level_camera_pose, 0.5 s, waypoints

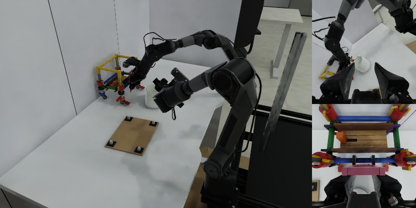R -113 572 1057, -46 87 20, 39 0 92, 37. L 57 474 834, 13 34 93, 73 60 -33, 55. Camera 643, 0 55 84, 100 0 0
R472643514454587520539500592037 L514618459513534593573560467055

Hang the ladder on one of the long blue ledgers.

R471645515454587520540500592030 L514618459513534593573560467056
